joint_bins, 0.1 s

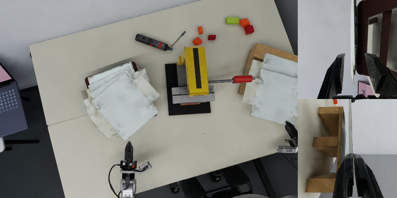R joints 26 -58 -12 6 -36 -29 -27, 260 -308 115, 97 23 -3, 3 0 100, 2. L joints -18 64 2 43 38 -51 18, 349 337 157, 96 -28 0, 0 -1 -100, 32. Camera 350 260 1261, 14 -4 -99, -26 -97 0

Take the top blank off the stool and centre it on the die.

120 128 132 134 128 128 129 0 128 128 128 128 128 128 128 99
